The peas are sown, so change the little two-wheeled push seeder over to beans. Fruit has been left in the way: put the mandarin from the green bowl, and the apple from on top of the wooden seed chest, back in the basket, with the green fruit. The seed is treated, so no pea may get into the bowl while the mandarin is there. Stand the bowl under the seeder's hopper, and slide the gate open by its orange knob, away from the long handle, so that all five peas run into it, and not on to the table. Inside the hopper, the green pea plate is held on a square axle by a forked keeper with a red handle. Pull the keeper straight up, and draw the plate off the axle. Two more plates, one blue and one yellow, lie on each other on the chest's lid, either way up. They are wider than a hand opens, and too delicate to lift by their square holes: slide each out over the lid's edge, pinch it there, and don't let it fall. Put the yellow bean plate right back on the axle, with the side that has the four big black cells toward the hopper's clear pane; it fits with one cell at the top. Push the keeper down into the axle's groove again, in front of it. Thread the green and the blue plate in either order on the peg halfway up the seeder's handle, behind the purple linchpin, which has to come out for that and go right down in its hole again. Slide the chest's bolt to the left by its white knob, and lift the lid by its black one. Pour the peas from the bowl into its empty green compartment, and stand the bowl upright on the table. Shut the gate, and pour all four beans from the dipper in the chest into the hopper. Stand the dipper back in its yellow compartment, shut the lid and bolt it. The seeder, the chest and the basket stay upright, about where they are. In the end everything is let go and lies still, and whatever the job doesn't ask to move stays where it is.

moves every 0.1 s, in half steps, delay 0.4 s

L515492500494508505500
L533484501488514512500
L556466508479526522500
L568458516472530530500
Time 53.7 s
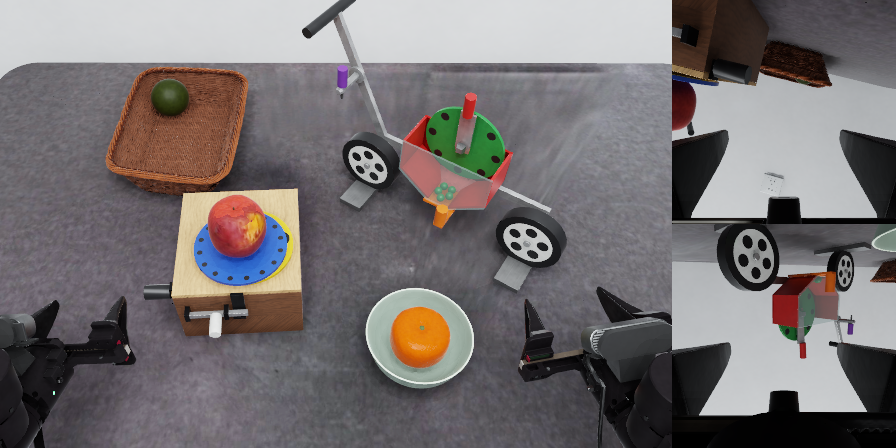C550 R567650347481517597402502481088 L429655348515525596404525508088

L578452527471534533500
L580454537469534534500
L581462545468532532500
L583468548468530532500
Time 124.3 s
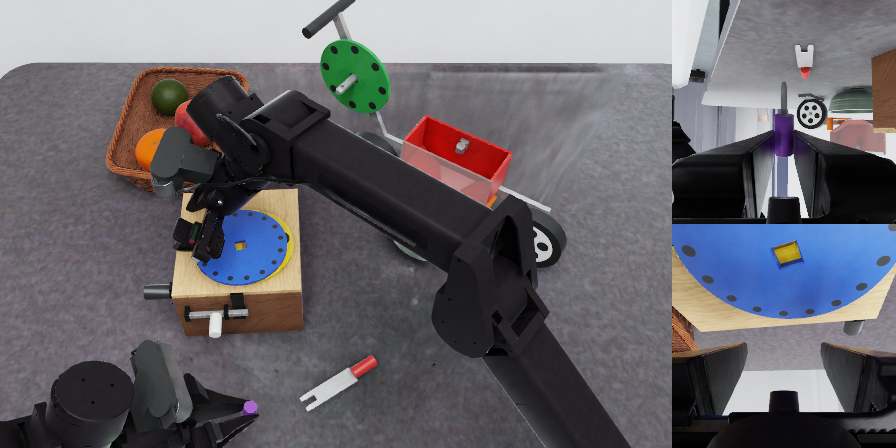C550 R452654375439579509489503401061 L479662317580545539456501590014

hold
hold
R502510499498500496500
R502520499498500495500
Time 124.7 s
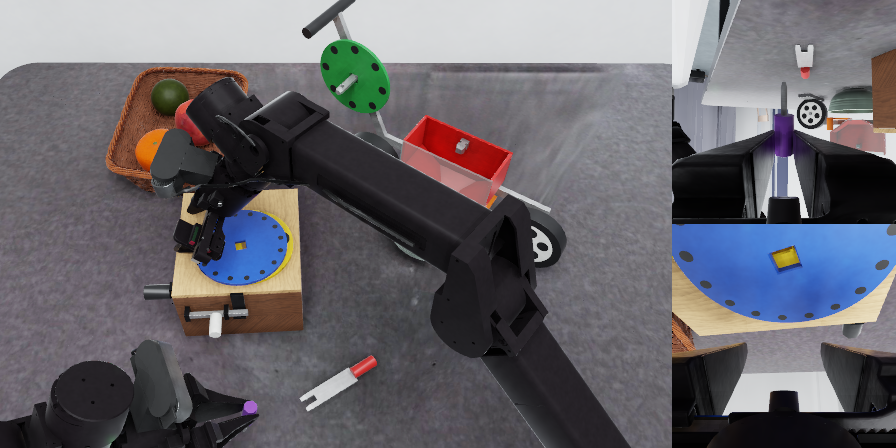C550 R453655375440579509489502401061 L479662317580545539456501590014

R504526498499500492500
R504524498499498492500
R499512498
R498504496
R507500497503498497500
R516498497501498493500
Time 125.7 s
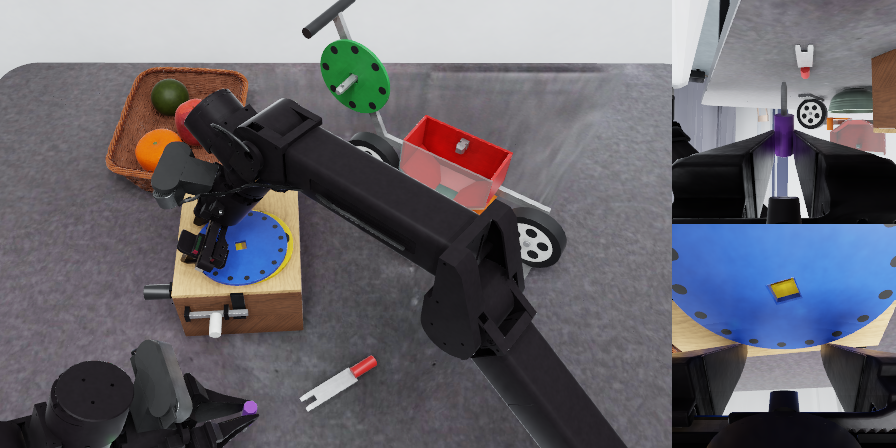C550 R454660374445583507489501401061 L479662317580545539456501590014

R532500499500488496500
R534502498499490494500
R535504495500490489500
R536504497501490488500
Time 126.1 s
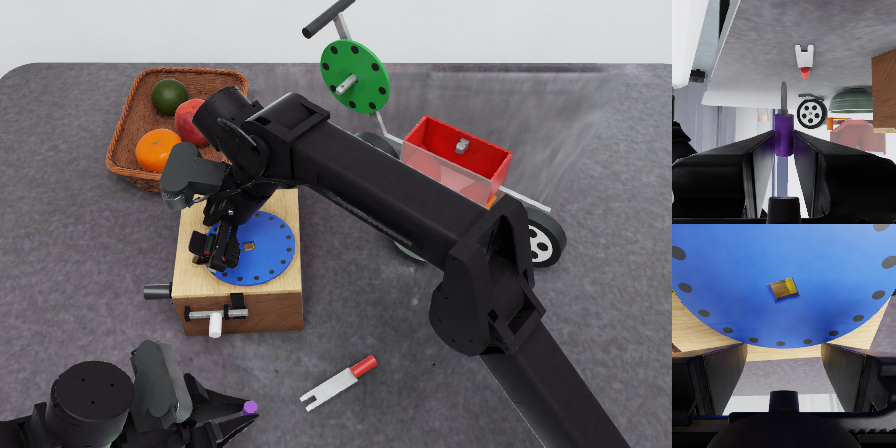C550 R458659373447585505493502400061 L479662317580545539456501590014

R534504498501490488500
R531504497500490491500
R531504497500490491500
R531504497501490493500
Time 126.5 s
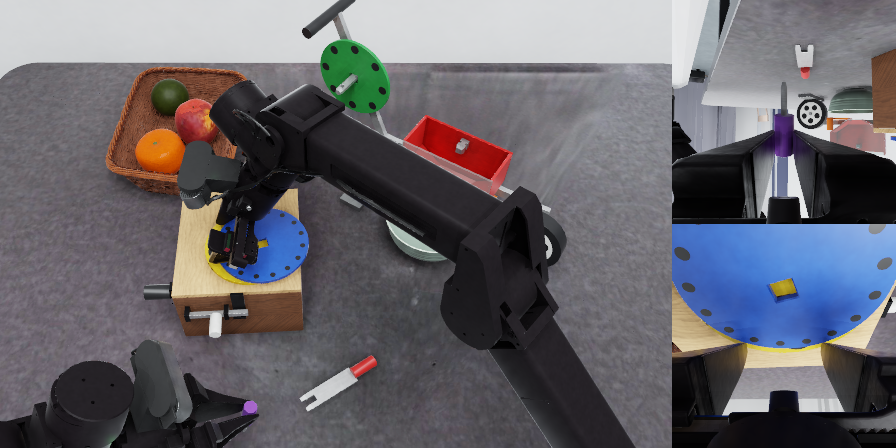C550 R463659373449586502499501400061 L479662317580545539456501590014

R523504497499494494500
R514504498
R505492498500498500500
R499482498500498504500
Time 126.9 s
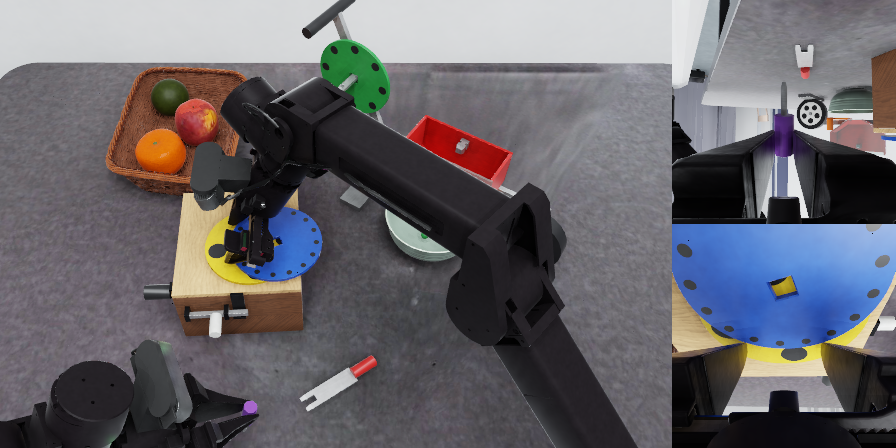C550 R467659373452588499505502400061 L479662317580545539456501590014

R497474499501498506500
R495466498500498509500
R496474495499498507500
R498484495
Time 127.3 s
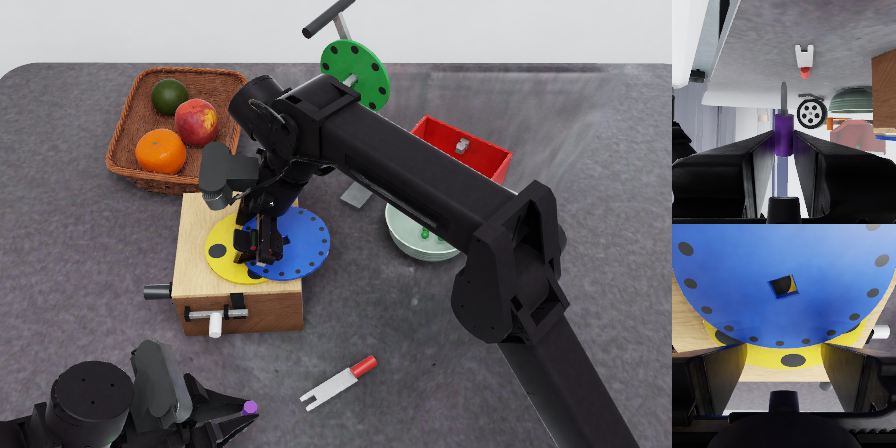C550 R469659373453588498506501400061 L479662317580545539456501590014

R499492494
R498492496
R498492496
R497492497
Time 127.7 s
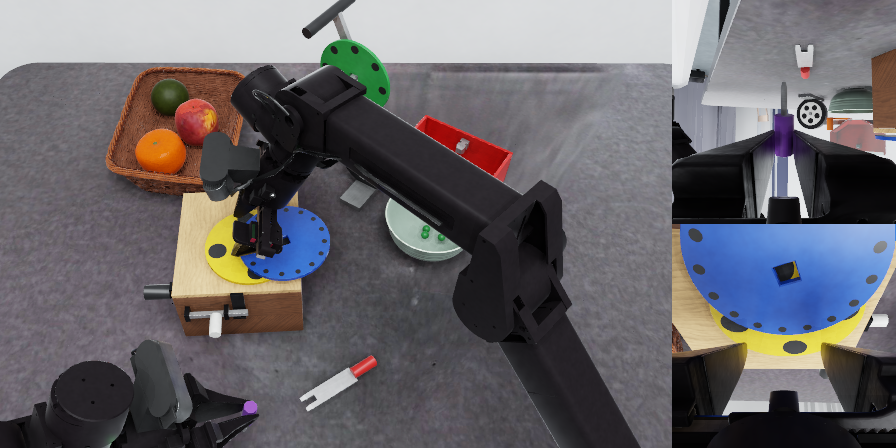C550 R469656374451587498506502400061 L479662317580545539456501590014

R498494496
R499496498
hold
hold
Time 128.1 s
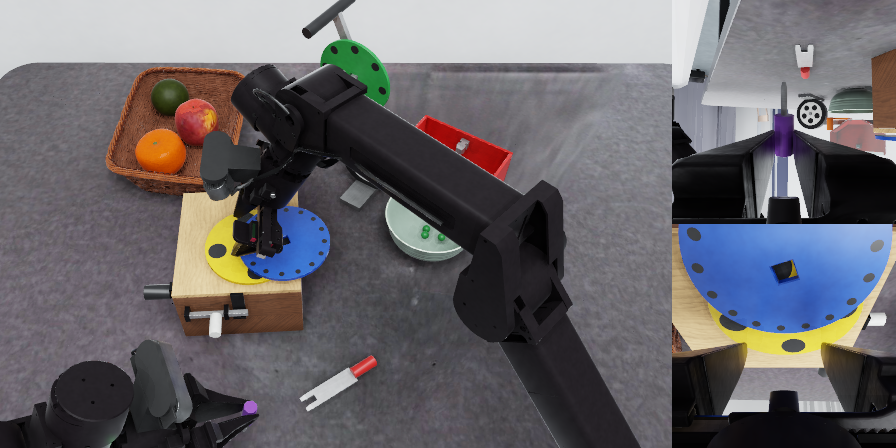C550 R469655373450587498506501400061 L479662317580545539456501590014

hold
R501492497496514511466
R500484496489528520466
R498458501483546536480
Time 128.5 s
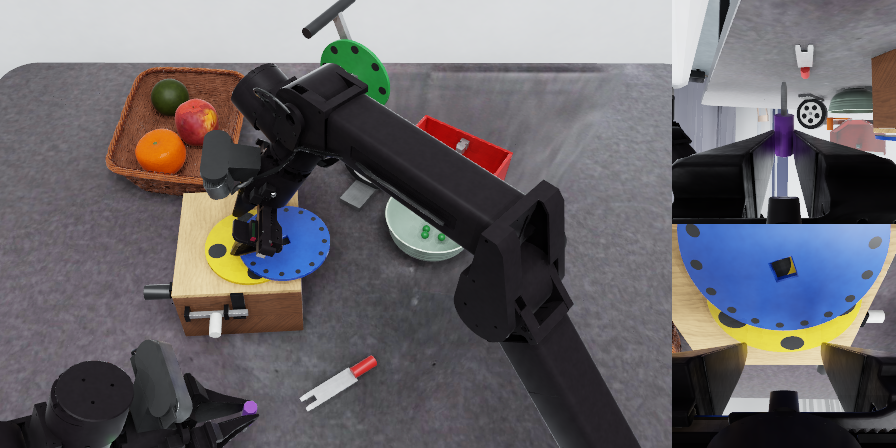C550 R469655373450586498507501400061 L479662317580545539456501590014

R501442502479558547500
R506426499474566555500
R510416502471568559500
R513412501469568562500
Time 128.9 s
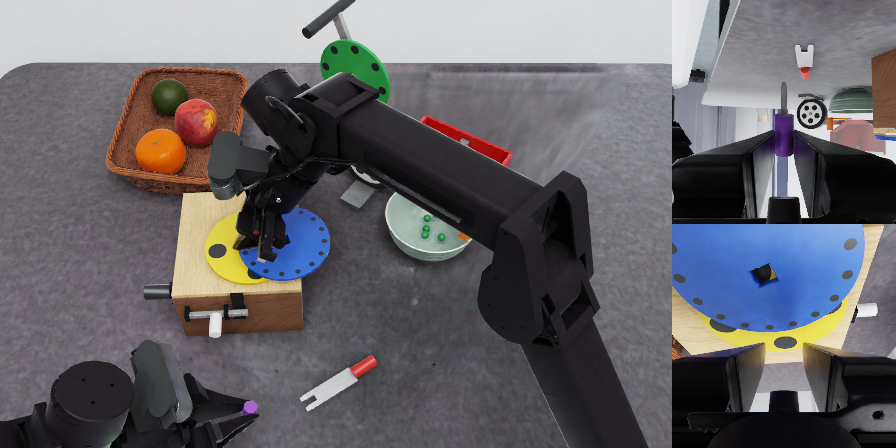C550 R470654371444583499496496400030 L479662317580545539456501590014

R518414501468566565500
R526422499465564568500
R533430501462564572500
R540450502462560572500
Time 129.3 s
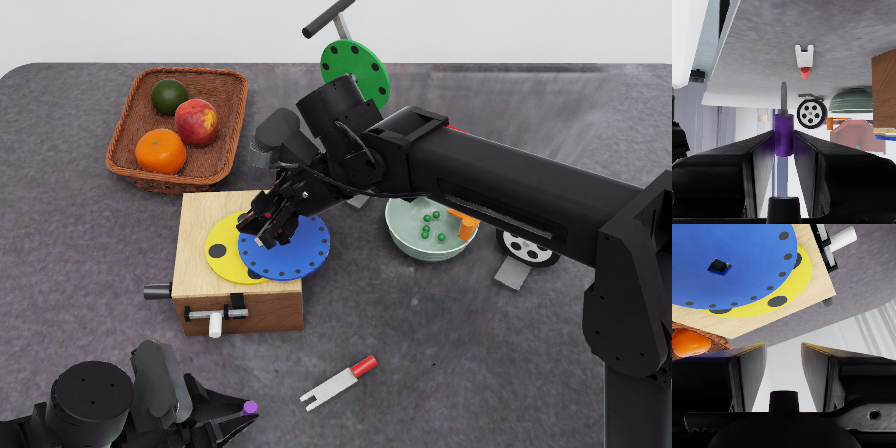C550 R474642368423562514462473411028 L479662317580545539456501590014

R543464503463556569500
R542490501463548565500
R544508500464542562500
R546536499466536557500
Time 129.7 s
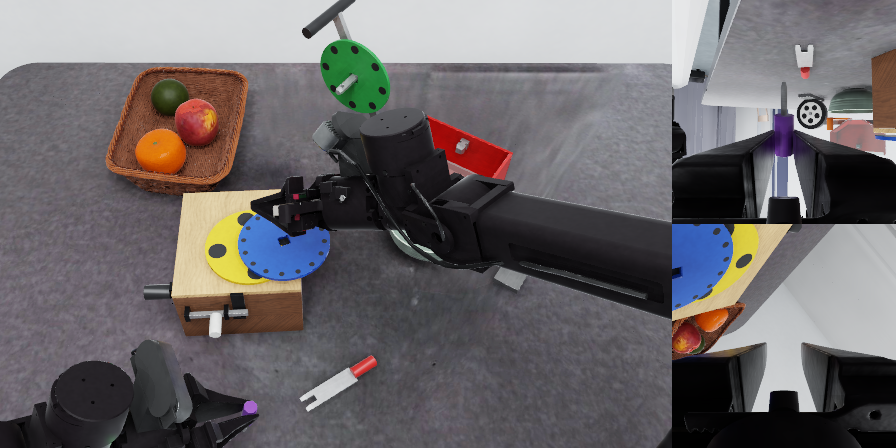C550 R480632365413534535451436440028 L479662317580545539456501590014

R546550499468530551500
R540560502473524543500
R534558502479520536500
R528554505482516528500
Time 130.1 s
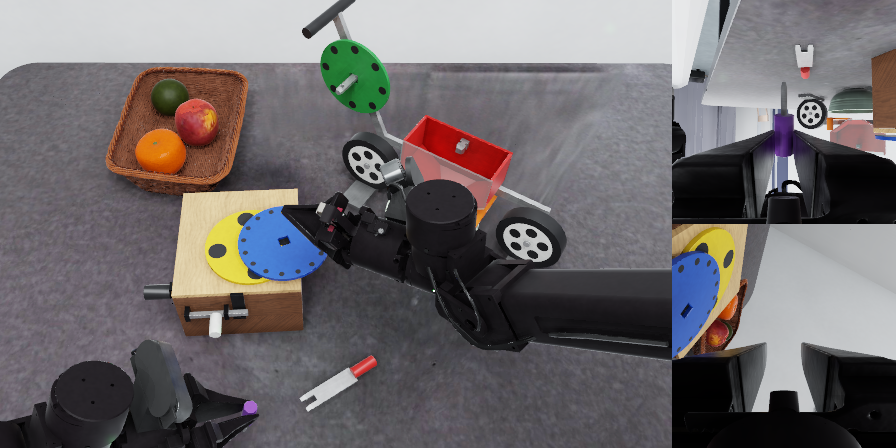C550 R488635363417514553467410472028 L479662317580545539456501590014

R526548504486512524500
R521536504490510517500
R517530503493508514500
R511508506498508510500
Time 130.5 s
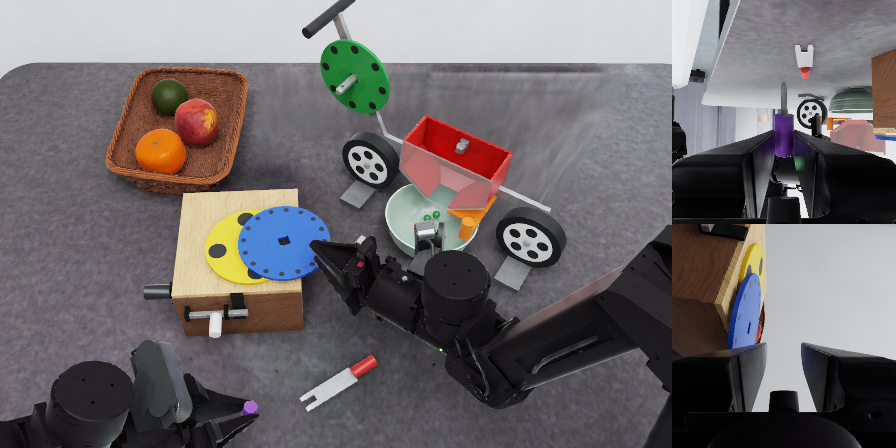C550 R494650361422508562485401494028 L479662317580545539456501590014

R509498505501506506500
R507492506502504504500
R506496504
R505498502
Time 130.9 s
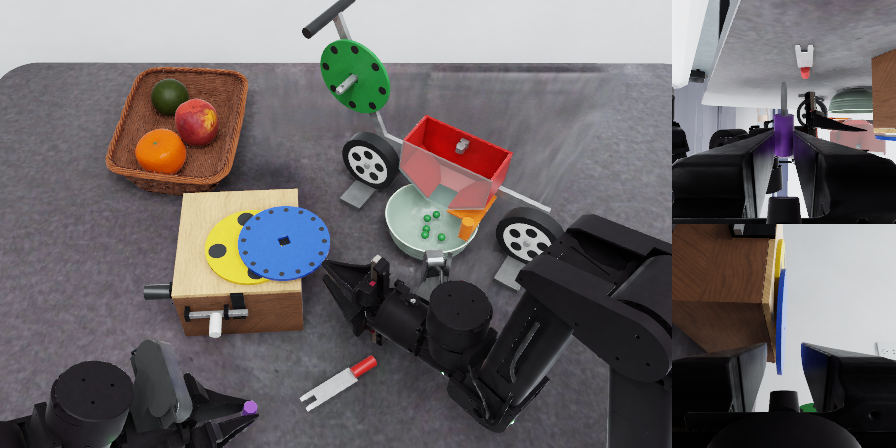C550 R497659361423506564494400502028 L479662317580545539456501590014

R503498503
R503498503
R503498503
R503498503
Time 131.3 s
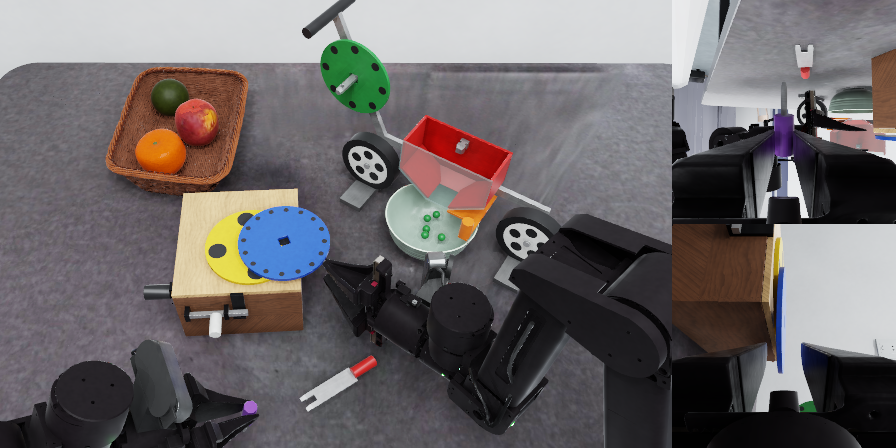C550 R497659361424505564496400502028 L479662317580545539456501590014

hold
hold
hold
hold
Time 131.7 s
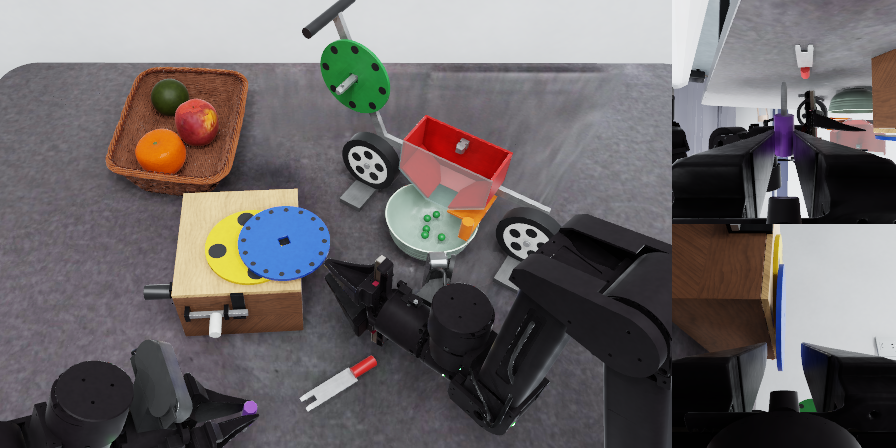C550 R497658361424504565496400502028 L479662317580545539456501590014

hold
R491500509
R482500514
R481504515
R486510508
R488508508
R488508508
R486506508
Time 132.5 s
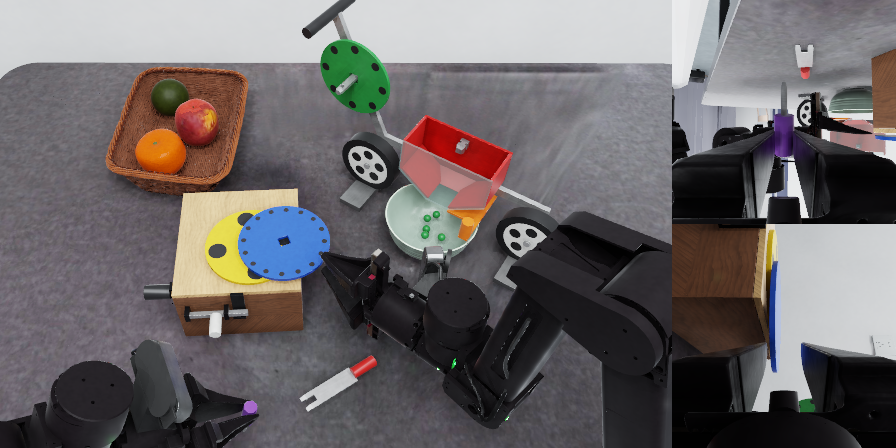C550 R496657364425503566497400501028 L479662317580545539456501590014

R486508508
R488508508
R493508503498500496471
R497508499498500496471
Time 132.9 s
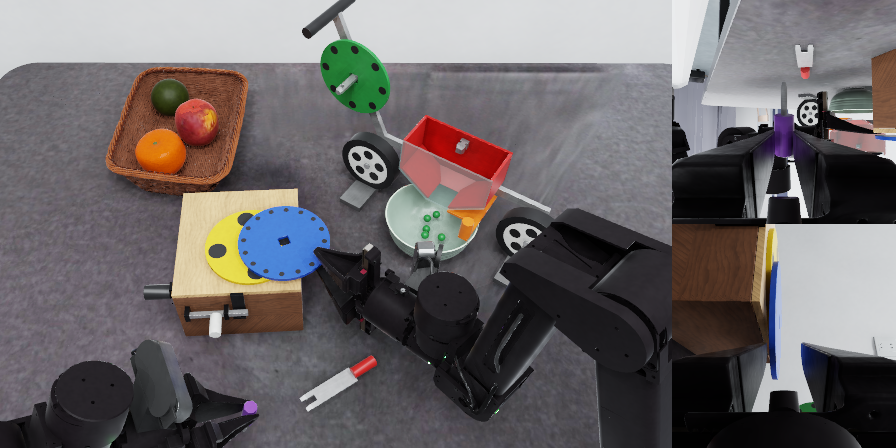C550 R494658365425503566497400501028 L479662317580545539456501590014

R497506499499500498486
hold
hold
hold
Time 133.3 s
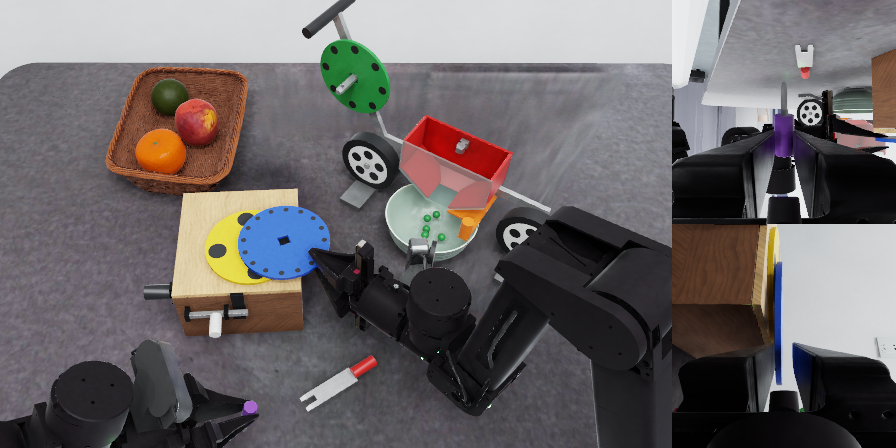C550 R492658367425504566496400502009 L479662317580545539456501590014

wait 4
R500480500
R500460500
R502448514511496486496
R504452529519492474496
R509454549532486455496
R511454559542484442496
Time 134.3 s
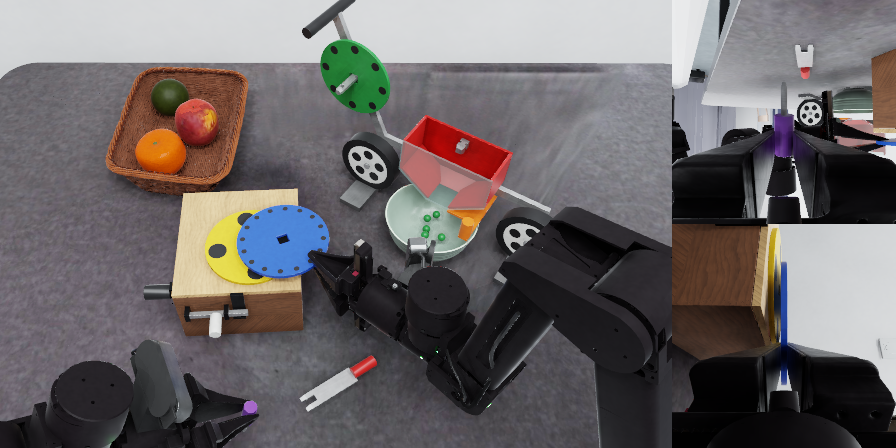C550 R492657367425505566495400502005 L479662317580545539456501590014

R511456565547482433496
R512460567550480430496
R514470566549478428496
R518472569549478428496
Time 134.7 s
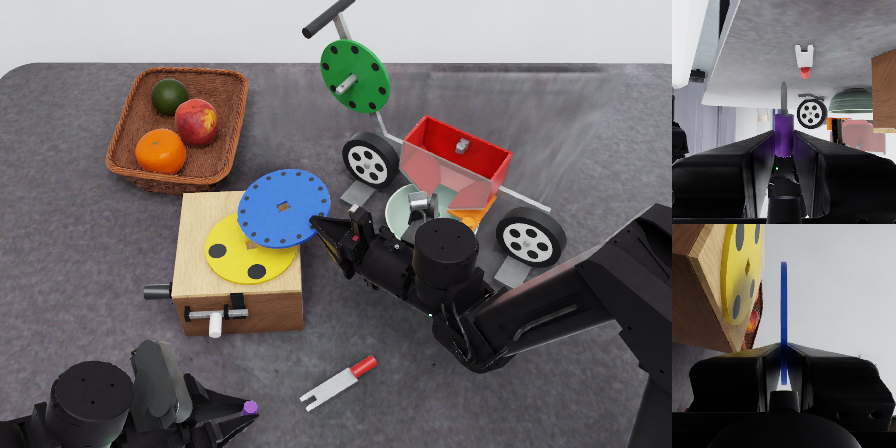C550 R493646374423509563477404486005 L479662317580545539456501590014

R519482572550476430496
R521492576550472430496
R525502576545468434496
R528504577545466438496
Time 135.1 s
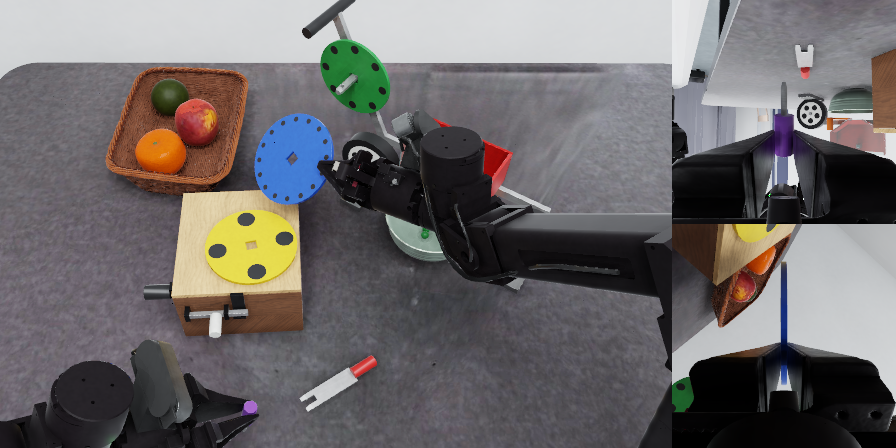C550 R496637388423523559444430455005 L479662317580545539456501590014

R528506567536470453496
R525508557528474464496
R522504545517482479496
R523500538509488490496
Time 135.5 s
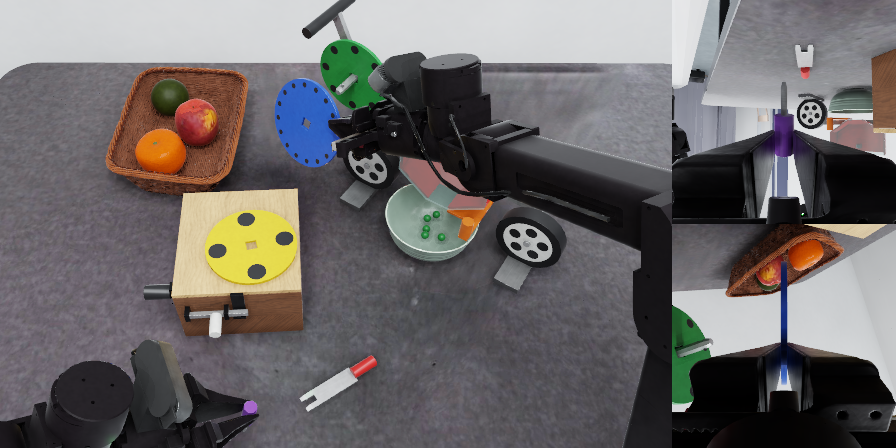C550 R500634405426538555434475429005 L479662317580545539456501590014

R516498526503494497496
R510496513
R503496507
R504494509
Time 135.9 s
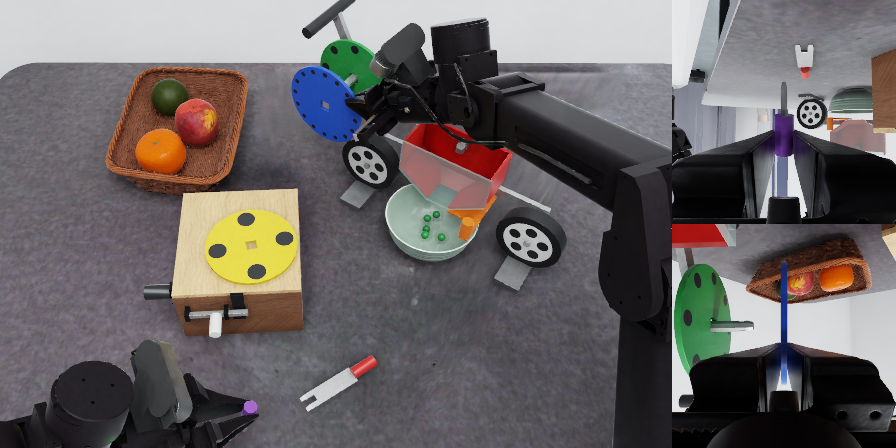C550 R506636416428545553441501419005 L479662317580545539456501590014

R502494505
R501496502
R500496500
R498494501
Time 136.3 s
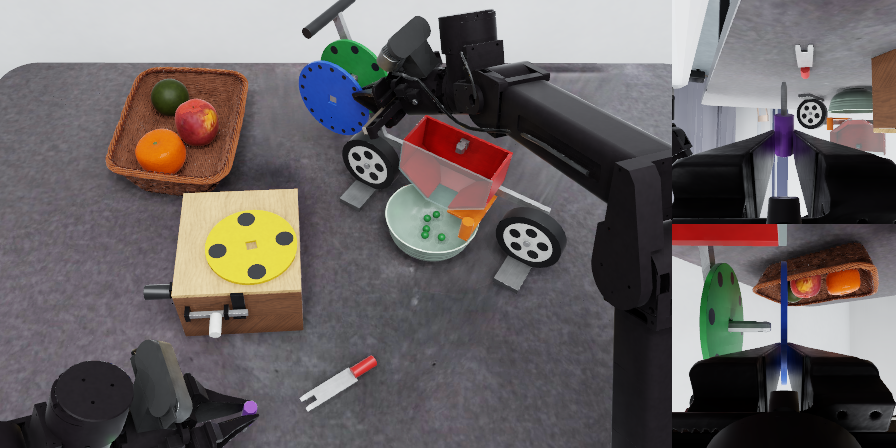C550 R508636419428546552443503418005 L479662317580545539456501590014

R498494501
R498494501
hold
hold
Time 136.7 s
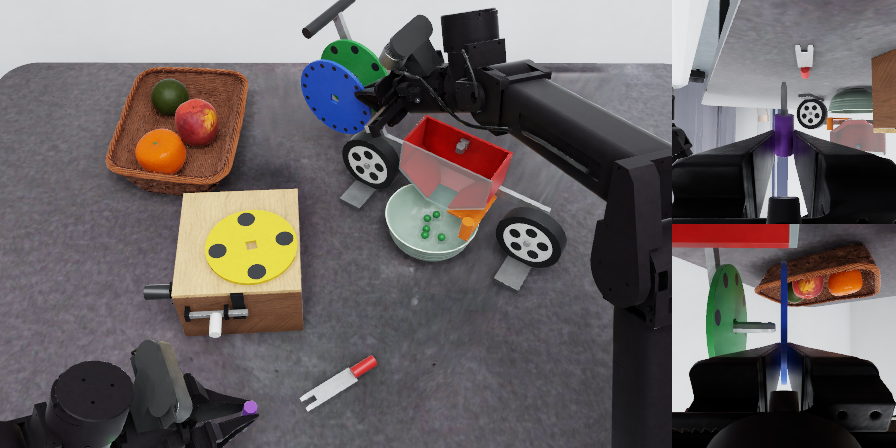C550 R508636420428546552443503418005 L479662317580545539456501590014

hold
hold
R504500505
R507498510
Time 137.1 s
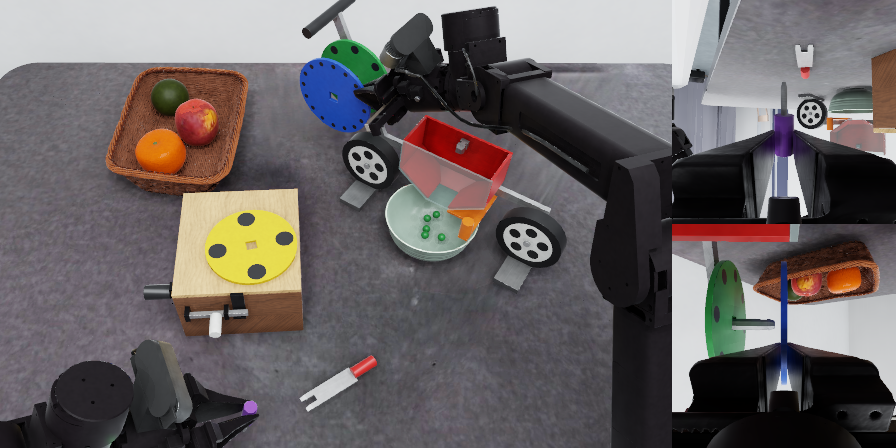C550 R508635420427545551443502418005 L479662317580545539456501590014

R507500510
R509502509
R507500510
R507500510
R506500508
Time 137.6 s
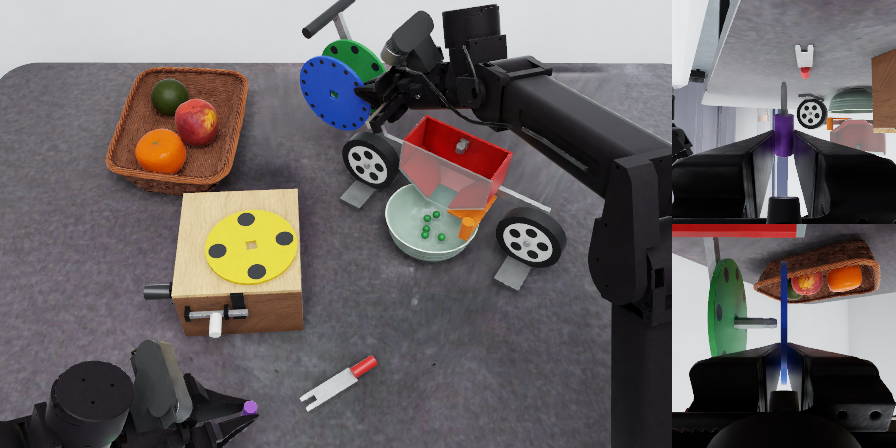C550 R509635421427545551443502418005 L479662317580545539456501590014

R506502508
R502500505
hold
hold
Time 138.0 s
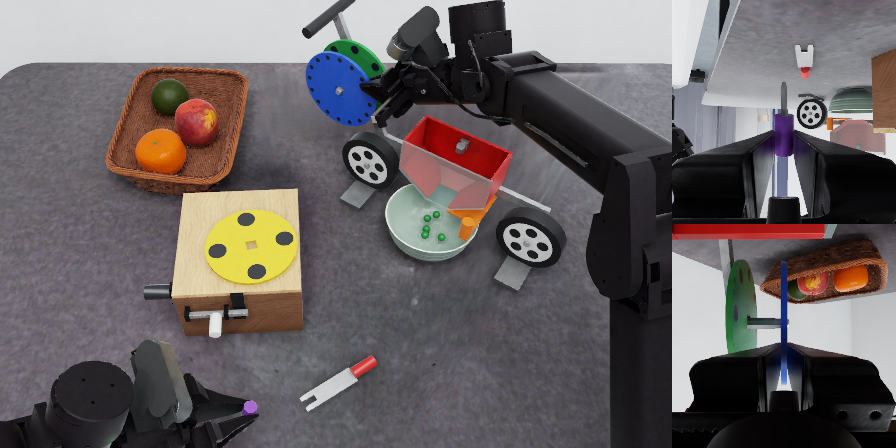C550 R510635423427545552443501418005 L479662317580545539456501590014

hold
hold
R502502505
R507502510
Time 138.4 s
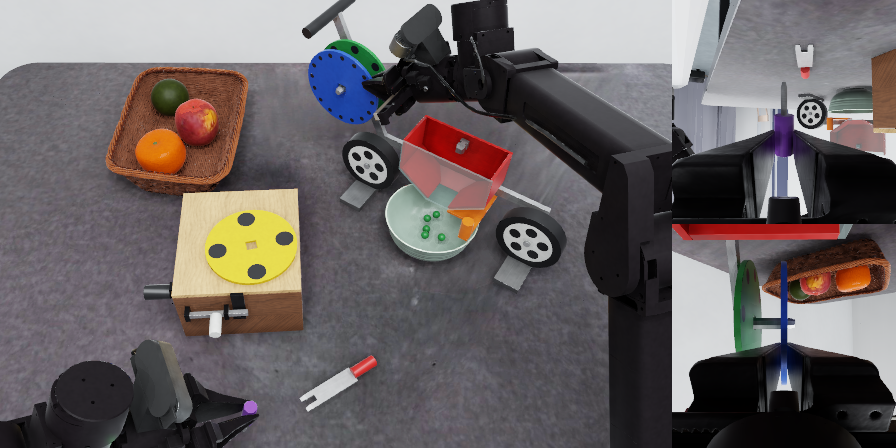C550 R511635424427545552443501418005 L479662317580545539456501590014

R509502511
R509500511
R508500512
R507500510
R505502506
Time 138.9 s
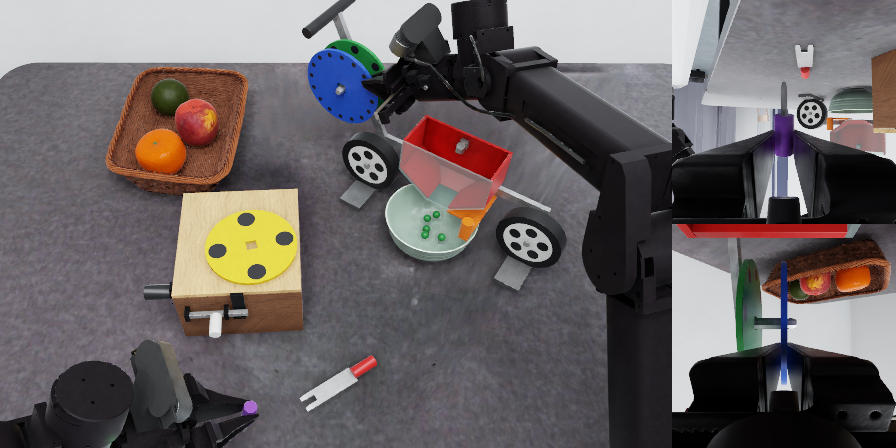C550 R511635425427545551443502418005 L479662317580545539456501590014

hold
R500502500500498500514
R500502500500498500508
hold
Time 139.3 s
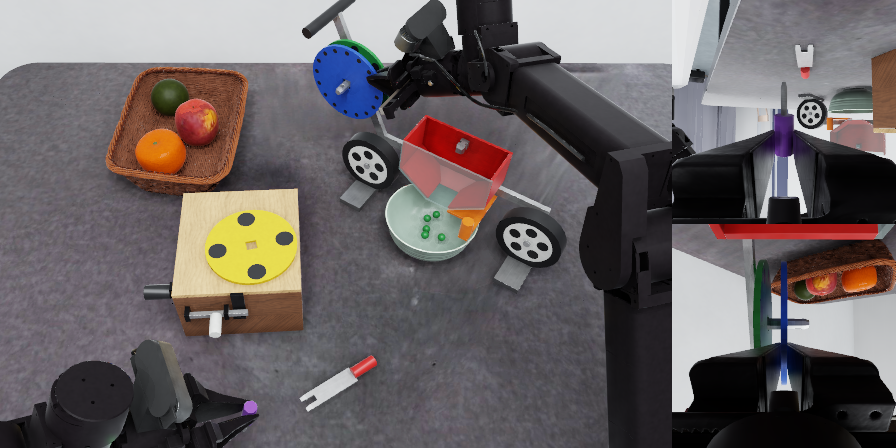C550 R513635428427545551443502418005 L479662317580545539456501590014

R503504501
R502504499
hold
hold
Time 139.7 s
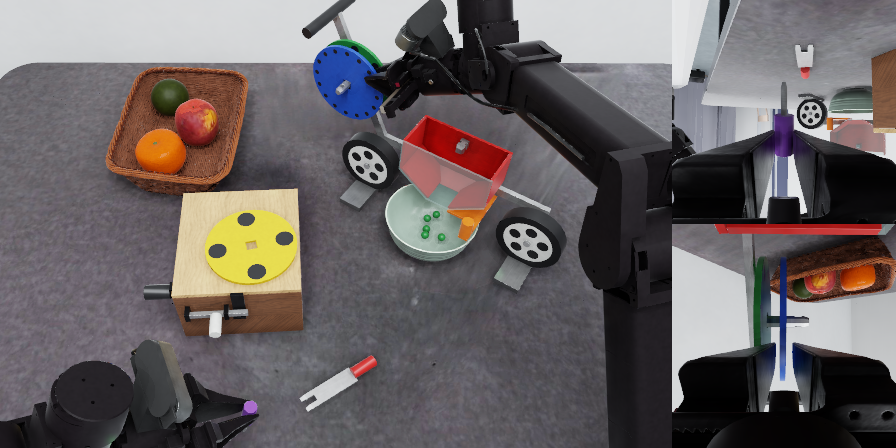C550 R513635428426545551444502417013 L479662317580545539456501590014

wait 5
R510496493
R520490487
R525480482
R527472481
R531472475
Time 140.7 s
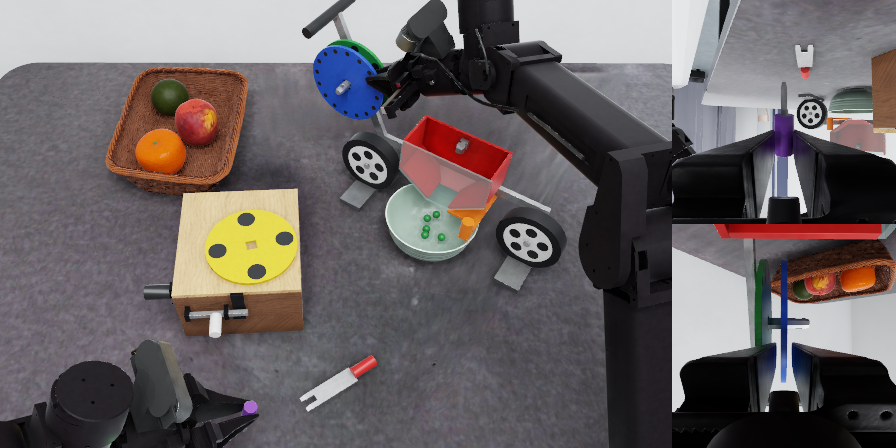C550 R513635427427545550444501417013 L479662317580545539456501590014

R535472471
R515478454500496500500
R492486442498492496500
R446504428498484490540
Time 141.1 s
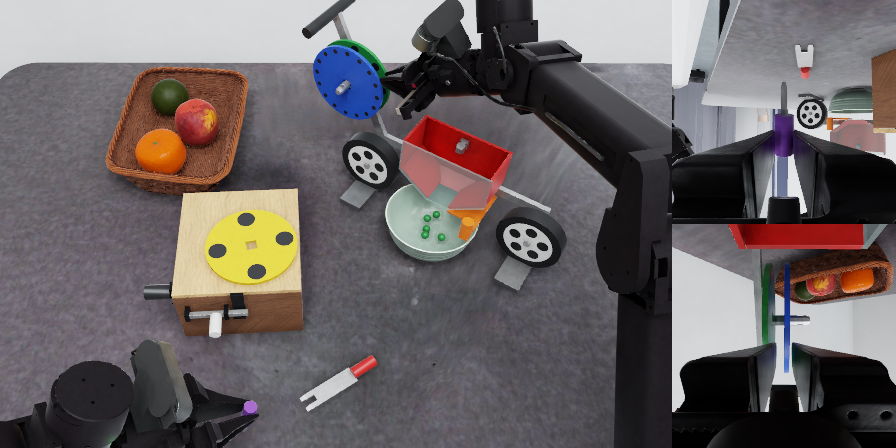C550 R519633425427546551443502418013 L479662317580545539456501590014

R412516416495478485540
R391528413493474479535
R389532418494474476515
R389534427494474476505
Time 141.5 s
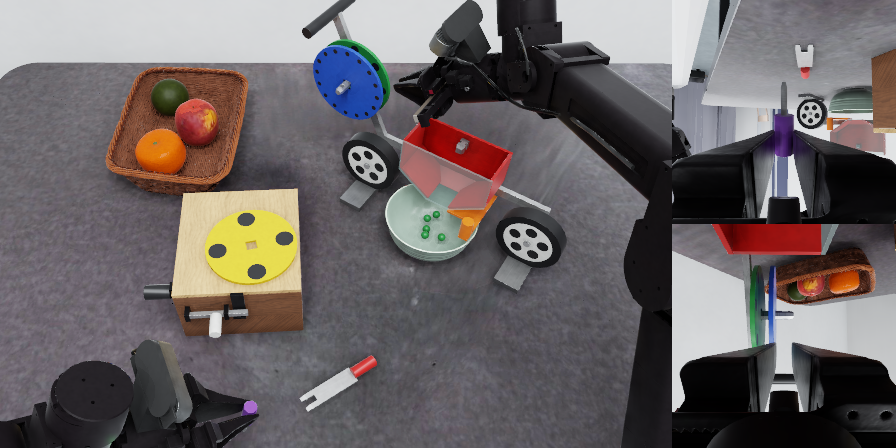C550 R520630416427548549445502416019 L479662317580545539456501590014

R387538432493474475500
R387544434491474475500
R388546432491474475500
R391550433491474475500
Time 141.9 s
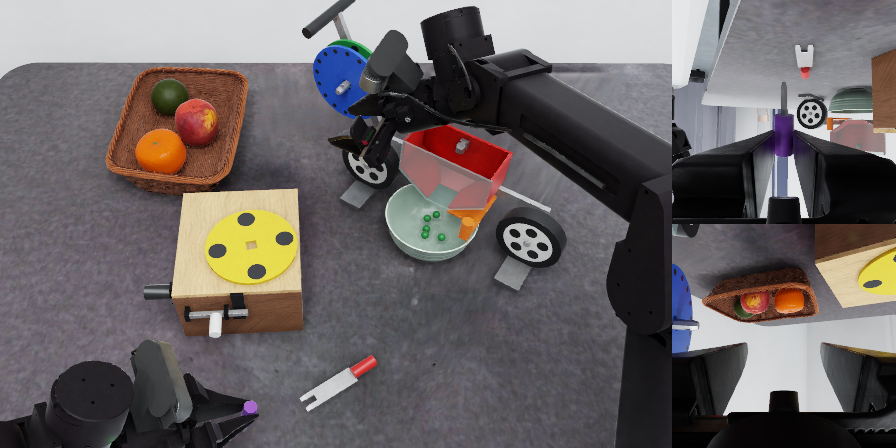C550 R499635400426559534461504408060 L479662317580545539456501590014

R392554434491474475500
R407556439493478479500
R425558444492482482500
R452544460495488489500
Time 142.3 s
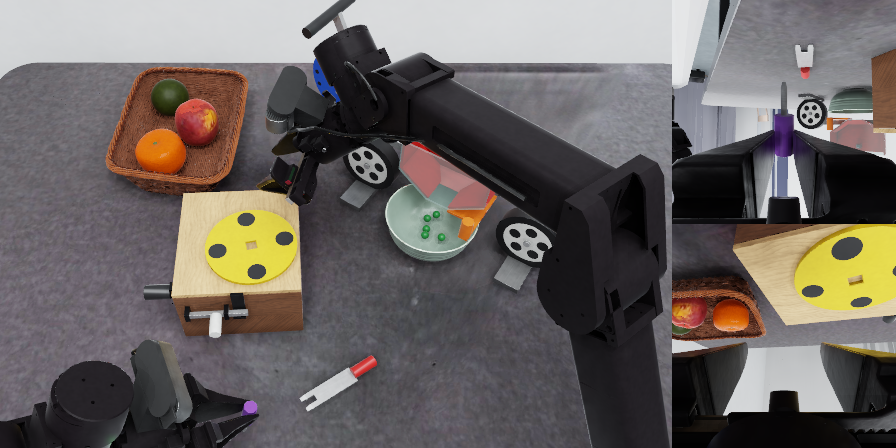C550 R476643388432571518479505402060 L479662317580545539456501590014

R470536472497492493500
R485516487
R495506498
hold
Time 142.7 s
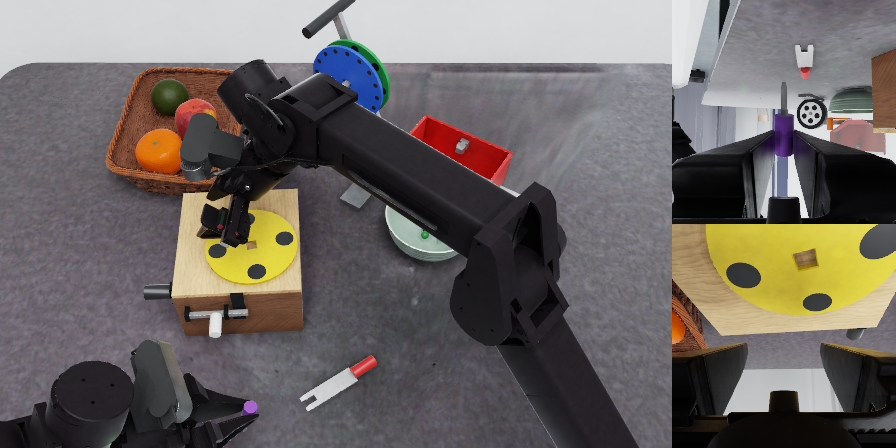C550 R458653377439579505494502400060 L479662317580545539456501590014

hold
hold
hold
hold
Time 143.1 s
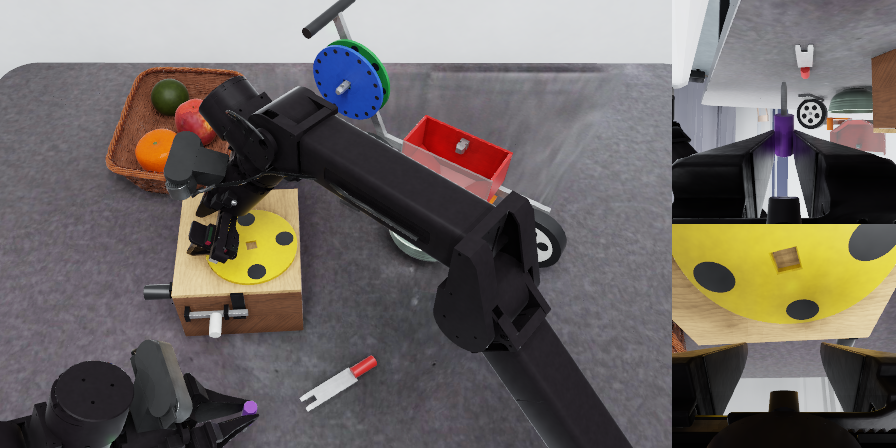C550 R456656375441580503496502400060 L479662317580545539456501590014

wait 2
R501512497500500496500
R504524498499500494500
R504532498499500492500
R504532500499500492500
R504520500
R502512499
